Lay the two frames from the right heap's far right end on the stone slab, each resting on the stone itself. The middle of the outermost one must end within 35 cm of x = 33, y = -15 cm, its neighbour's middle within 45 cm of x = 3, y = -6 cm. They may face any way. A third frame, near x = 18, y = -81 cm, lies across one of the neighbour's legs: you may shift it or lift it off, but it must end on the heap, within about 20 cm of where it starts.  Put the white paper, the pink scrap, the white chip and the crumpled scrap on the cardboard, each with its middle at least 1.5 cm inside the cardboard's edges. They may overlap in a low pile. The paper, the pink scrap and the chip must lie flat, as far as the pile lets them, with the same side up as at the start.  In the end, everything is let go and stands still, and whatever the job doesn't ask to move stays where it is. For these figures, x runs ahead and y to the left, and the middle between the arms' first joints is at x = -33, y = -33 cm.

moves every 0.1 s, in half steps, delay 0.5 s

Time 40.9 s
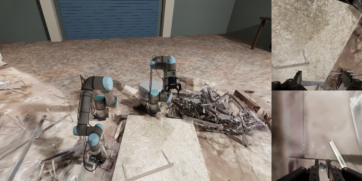C531 R426781432500600500403500524020 L582678521509587452599499517088

R396404684499552502490
R395412688499552502490
R393424691499554502490
R392434693500554500490
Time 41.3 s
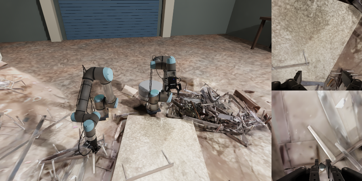C531 R415766451500600500409500542020 L582678521509587452599499517088

R391446697500556500490
R391456697500556500490
R392470700500556500490
R392480700500556500490
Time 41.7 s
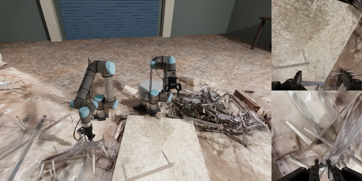C531 R403753472500600500420500560020 L582678521509587452599499517088

R404522681500552500490
R415560660500548500490
R438616621500536500490
R456660588500524500490
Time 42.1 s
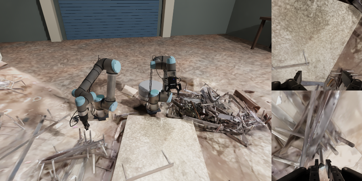C531 R387745499500600500438500579020 L582678521509587452599499517088

R473690554500514500490
R487710531500506500490
R497698518
R502682512
